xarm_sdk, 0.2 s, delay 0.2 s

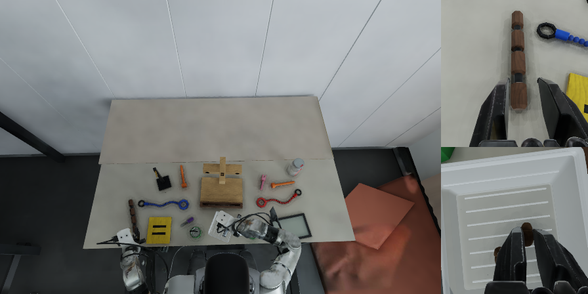R 229 1 15, 23 48 -85, 90 -44 -1, 9. L 195 389 52, 77 28 -57, 35 -94 1, 22. Camera 78 22 1104, 44 1 -90, 3 -100 1
right.set_servo_cartesian([228.9, 0.6, 15.0, -179.5, -31.8, 63.3])
right.set_gripper_position(90)
left.set_servo_cartesian([195.4, 389.4, 51.9, 179.4, -55.3, 20.8])
left.set_gripper_position(232)

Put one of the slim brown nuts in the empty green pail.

right.set_servo_cartesian([223.8, -13.5, 41.0, -179.8, -31.5, 63.4])
right.set_gripper_position(34)
left.set_servo_cartesian([195.3, 389.3, 51.9, 179.4, -55.3, 20.9])
left.set_gripper_position(229)
